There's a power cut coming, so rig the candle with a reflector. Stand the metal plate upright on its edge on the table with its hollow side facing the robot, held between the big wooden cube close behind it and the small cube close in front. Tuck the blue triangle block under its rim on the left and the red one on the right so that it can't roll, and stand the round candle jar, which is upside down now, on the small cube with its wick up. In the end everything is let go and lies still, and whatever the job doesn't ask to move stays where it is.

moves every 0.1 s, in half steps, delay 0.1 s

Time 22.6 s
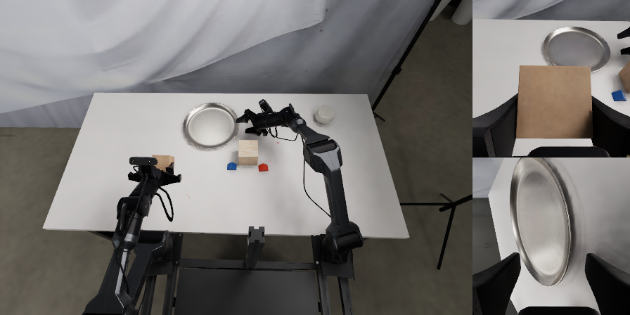C562 R497736411421557522555582485068 L431693342505556583600499495059

R466534510
R457538513
R452534510
R456522508
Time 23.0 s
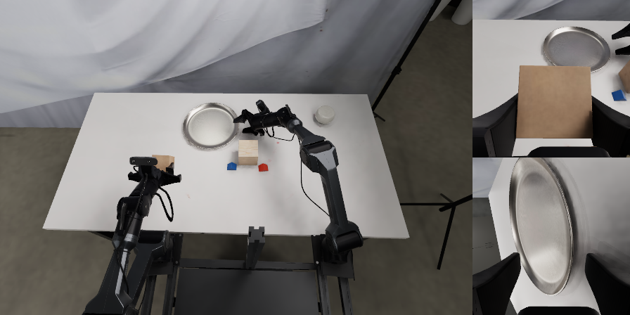C562 R493739413420556521554583485068 L431693342505556583600499494059

R466512510
R471508510
R473510509
R483510505
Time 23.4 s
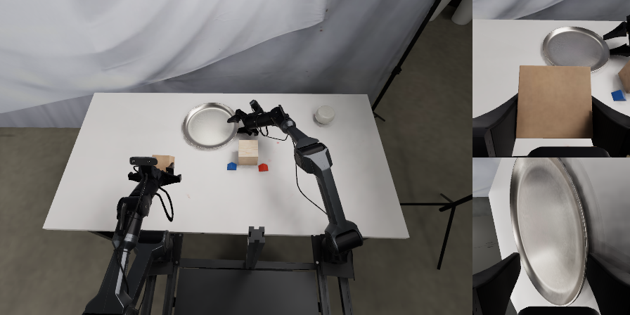C562 R487740415420556521554583485068 L431693342506556583600499494059

R487510501
R493508501
R494508500
R496508498
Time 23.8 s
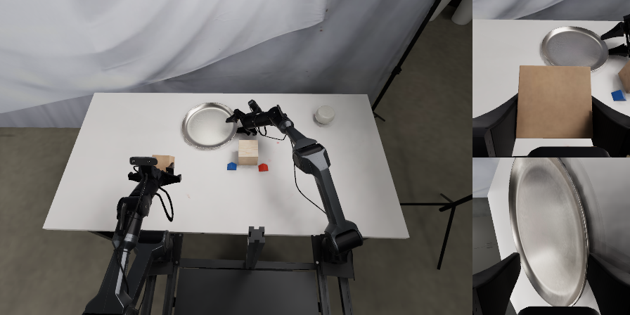C562 R486740415420556521554583484068 L431693342506556583600499494059

R497506500
R496506498
R497506500
R500504500
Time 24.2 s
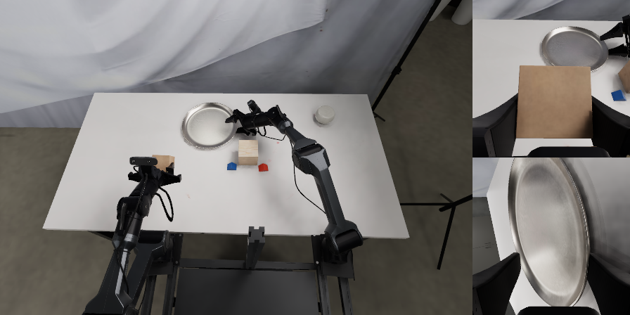C562 R485741415420557521555582485068 L431693342506556583600499494059

R501504501
R504502502
R504502502
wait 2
R494502503
R487502504501500501500
R487500504501502501460
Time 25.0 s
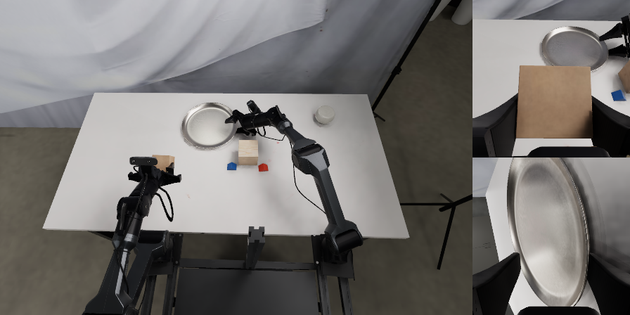C562 R485741415421557521555582485068 L431693342506556583600499494059

R490496501501500501460
R492494500501500501460
R493488501501500501467
R493488501501500501480
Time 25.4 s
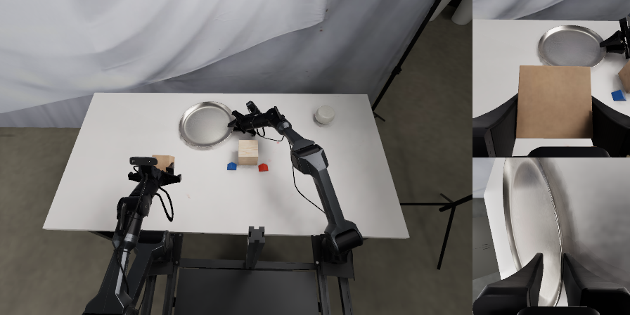C562 R484743415421558521556582485012 L431693342506556583600499494059

R493488501
R494488500
R494488500
R493460501
